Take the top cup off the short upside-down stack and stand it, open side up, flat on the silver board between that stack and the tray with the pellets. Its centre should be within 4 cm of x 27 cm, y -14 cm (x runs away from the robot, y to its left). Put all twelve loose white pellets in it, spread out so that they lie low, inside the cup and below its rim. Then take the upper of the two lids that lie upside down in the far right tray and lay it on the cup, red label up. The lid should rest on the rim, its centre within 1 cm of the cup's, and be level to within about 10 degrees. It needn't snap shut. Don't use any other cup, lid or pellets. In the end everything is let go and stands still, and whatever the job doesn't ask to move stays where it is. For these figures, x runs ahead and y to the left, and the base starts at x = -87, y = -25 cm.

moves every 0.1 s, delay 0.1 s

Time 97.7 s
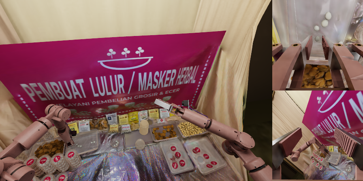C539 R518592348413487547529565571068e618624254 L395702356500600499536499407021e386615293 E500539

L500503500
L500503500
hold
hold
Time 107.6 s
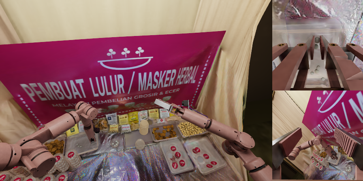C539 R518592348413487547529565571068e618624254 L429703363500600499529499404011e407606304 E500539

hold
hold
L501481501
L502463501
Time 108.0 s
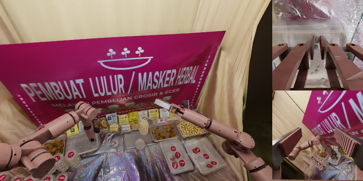C539 R518592348413487547529565571068e618624254 L429701362500600499529499404011e407606303 E500539

L509459503
L514460503
L518460505
L518460505
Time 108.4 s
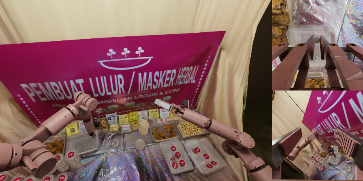C539 R518592348413487547529565571068e618624254 L432685363500600499529499404011e409605304 E500539

L511477504
L504493502
hold
hold
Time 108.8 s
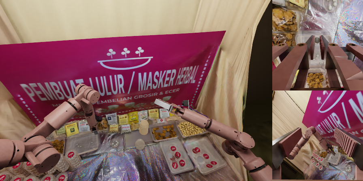C539 R518592348413487547529565571068e618624254 L436676364501600500528499404011e412603305 E500539

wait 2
L505508500502498500500e502503496
L520527500506493499500e508514483
L538543497511489496500e515523467
L550545491513489493500e517527458
L551536487511490491500e516522459
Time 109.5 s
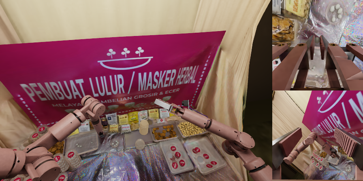C539 R518592348413487547529565571068e618624254 L447688365504599513540510409011e415608297 E500539

L537522488506494493500e511513472
L515509493502498497500e504505489
L503502498
L500500500
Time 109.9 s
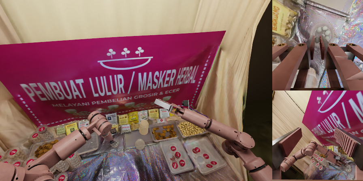C539 R518592348413487547529565571068e618624254 L460696361511597521548514413011e419614287 E500539

hold
hold
L500500500500500500512
L500500500500500500512
L500500500500500500509
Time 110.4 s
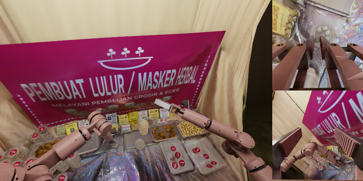C539 R518592348413487547529565571068e618624254 L460696361511597521548514413016e419614287 E500539

hold
hold
hold
hold
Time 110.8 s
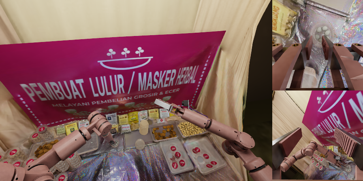C539 R518592348413487547529565571068e618624254 L460696361511597521548514413021e419614287 E500539

L484484495497504501500
L468468490493507502500
L463463490492508502500
L463462492493508502500
L462463491493508503500e480494519
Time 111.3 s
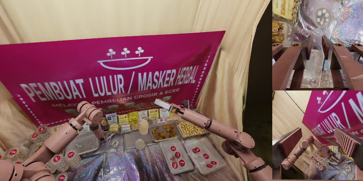C539 R518592348413487547529565571068e618624254 L447684357509599510538506408021e414613290 E500539

L463462491493508502500e480491521
L477478497496504501500
L495494502
hold
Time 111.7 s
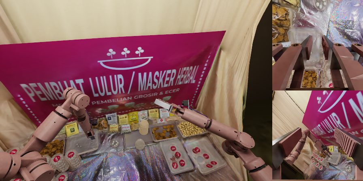C539 R518592348413487547529565571068e618624254 L435672355507600502531500405021e408611296 E500539

hold
hold
L499504502e499500501
L496513506500501501500e498499502
L493525509499501502500e496498504
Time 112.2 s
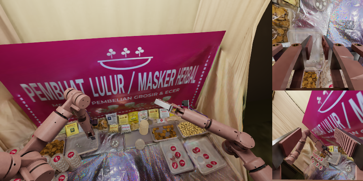C539 R518592348413487547529565571068e618624254 L435674355507600502530500405021e408611297 E500539

L489534511499500503500e494497506
L485539512499500503500e493496507
L482541510499500503500e493496507
L481537506499500503500e493496507
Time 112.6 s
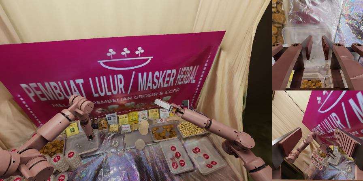C539 R518592348413487547529565571068e618624254 L430689360503600501530500405021e406610299 E500539

L483529503499500503500e495497506
L488518501e497497504
L495507500e499498502
hold
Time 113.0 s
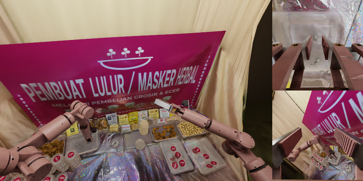C539 R518592348413487547529565571068e618624254 L425699361500600500530500405021e404609300 E500539

hold
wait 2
L500500501
L500502501
L500502502499499500500
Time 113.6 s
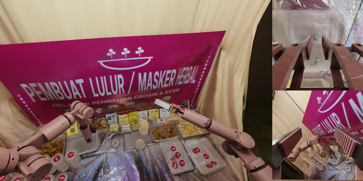C539 R518592348413487547529565571068e618624254 L424700361500600500530500405021e404609300 E500539

L500502502
L500501502
L500502501
L500503501
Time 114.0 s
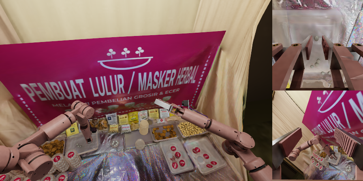C539 R518592348413487547529565571068e618624254 L424701362500600499530499405021e404608302 E500539

L500502500
L500502500
L500503500
L500503500
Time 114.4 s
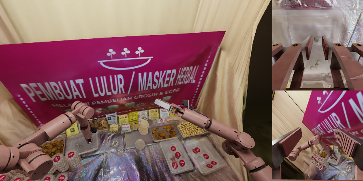C539 R518592348413487547529565571068e618624254 L424702362500600499530499405021e404608302 E500539

L500503501
L500502501
hold
hold
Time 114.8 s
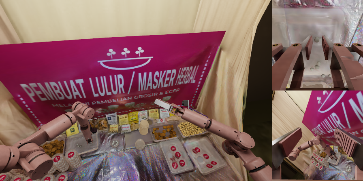C539 R518592348413487547529565571068e618624254 L424703362500600499530499405021e404608302 E500539

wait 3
L500500500500500500495
L500501500500500500495
L500501500500500500490
L500500499500500500491
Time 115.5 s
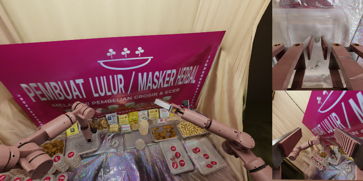C539 R518592348413487547529565571068e618624254 L424703362500600499530499405016e404607302 E500539

L500500500500500500492
hold
hold
hold
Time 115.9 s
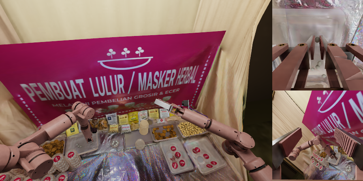C539 R518592348413487547529565571068e618624254 L424703362500600499531499405010e404607302 E500539

hold
L501482500
L502463500
L509458503
L514460504
L517460504
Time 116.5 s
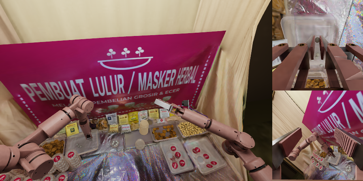C539 R518592348413487547529565571068e618624254 L426689362500600498531498405010e405607302 E500539

L517460504
L510477503
L504494502
hold
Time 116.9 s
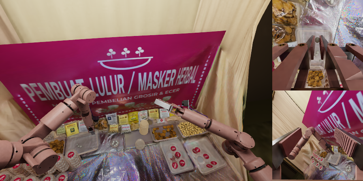C539 R518592348413487547529565571068e618624254 L432676364500600499530499405010e409604305 E500539

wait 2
L505505501501499500500e502502498
L520520504505495499500e509507490
L538535504509491497500e516513479
L552541500511490495500e521516473
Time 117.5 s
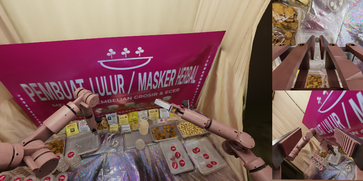C539 R518592348413487547529565571068e618624254 L438682365502600505536504407010e412606302 E500539

L558537497511492494500e522514471
L554528494509494493500e520510475
L537516494506497495500e513506483
L515506495e505503493
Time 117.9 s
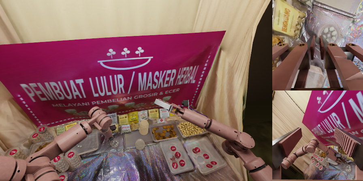C539 R518592348413487547529565571068e618624254 L460695365509597521548514413010e419611292 E500539

L503501498
hold
hold
hold
L500500500500500499513
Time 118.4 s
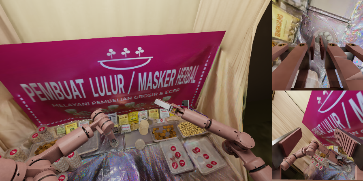C539 R518592348413487547529565571068e618624254 L462696364510597522548514413010e420611290 E500539

L500500500500500499513
L500500500500500500510
hold
hold
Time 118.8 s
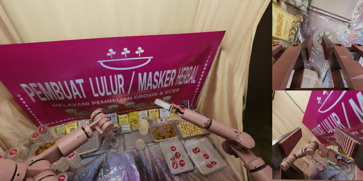C539 R518592348413487547529565571068e618624254 L462696364510597522548515414021e420612290 E500539

hold
hold
L484484496497508501500
L468469491495515502500
L462463491495516503500
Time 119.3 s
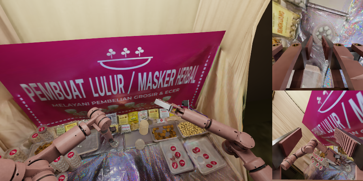C539 R518592348413487547529565571068e618624254 L457691362511598518540512409021e417612291 E500539

L462464490494517503500
L462464490494517502500
L462463491495517502500
L479478496498510501500
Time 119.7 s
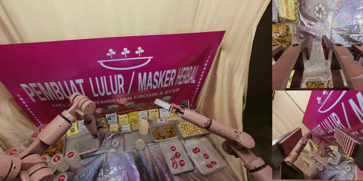C539 R518592348413487547529565571068e618624254 L441676357510599506515504401021e409612295 E500539

L494494502
hold
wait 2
L485517501499502503500e495502498
L448555499498507510500e482509492
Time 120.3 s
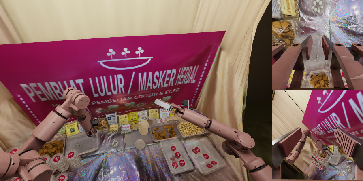C539 R518592348413487547529565571068e618624254 L437674357509599505508504400021e405612297 E500539

L416580491496511514500e472513486
L424566485495509512500e476510487
L464528491497503506500e489504495
L494505498
